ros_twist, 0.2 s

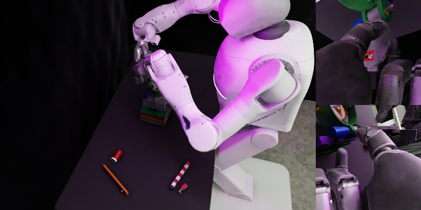R 493 -62 212, -67 68 -30, -35 7 93, 28, tips -49 -75 200, -46 -110 199, -28 -77 98, -6 -78 91, 12 -85 82. L 484 29 224, -2 -23 -97, 100 -5 -1, 15, tips -44 84 194, -43 106 192, -26 79 99, -6 81 93, 13 87 83. Camera 227 890 994, 16 -67 -72, -97 -22 0

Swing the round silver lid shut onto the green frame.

right_twist: {linear: {x: 0.001, y: 0.002, z: 0.002}, angular: {x: 0.00, y: 0.00, z: 0.00}}
right_gripper: {position: 0.031}
right_thumb: {thumb_x: 0.000, thumb_y: 0.000, thumb_z: 0.000}
right_index: {index_x: 0.000, index_y: 0.000, index_z: 0.000}
right_middle: {middle_x: 0.000, middle_y: 0.000, middle_z: 0.000}
right_ring: {ring_x: 0.000, ring_y: 0.000, ring_z: 0.000}
right_little: {little_x: 0.000, little_y: 0.000, little_z: 0.000}
left_twist: {linear: {x: 0.009, y: 0.015, z: 0.009}, angular: {x: -0.08, y: 0.00, z: 0.00}}
left_gripper: {position: 0.017}
left_thumb: {thumb_x: 0.000, thumb_y: 0.000, thumb_z: 0.000}
left_index: {index_x: 0.000, index_y: 0.000, index_z: 0.000}
left_middle: {middle_x: 0.000, middle_y: 0.000, middle_z: 0.000}
left_ring: {ring_x: 0.000, ring_y: 0.000, ring_z: 0.000}
left_little: {little_x: 0.000, little_y: 0.000, little_z: 0.000}
